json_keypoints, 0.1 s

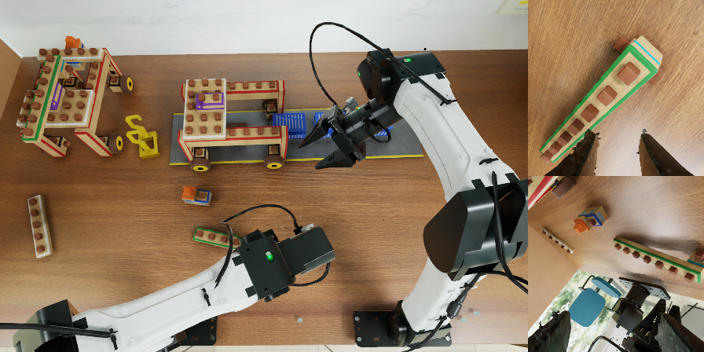R 332 -56 205, -21 72 -65, -57 -64 -52, 53. L 142 38 117, 25 2 -97, -87 -43 -23, 27. Camera 60 36 785, 36 1 -93, 0 -100 -1
{"right": {"points": [357.4, -142.5, 283.8, 352.7, -32.2, 224.1, 310.7, -78.8, 186.3]}, "left": {"points": [112.1, 35.6, 233.2, 121.1, 27.9, 111.6, 161.9, 47.8, 122.3]}}

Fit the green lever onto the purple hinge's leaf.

{"right": {"points": [357.5, -142.4, 284.0, 352.9, -32.1, 224.4, 310.9, -78.8, 186.4]}, "left": {"points": [103.1, 70.0, 231.9, 125.0, 43.4, 114.6, 156.2, 76.8, 122.0]}}
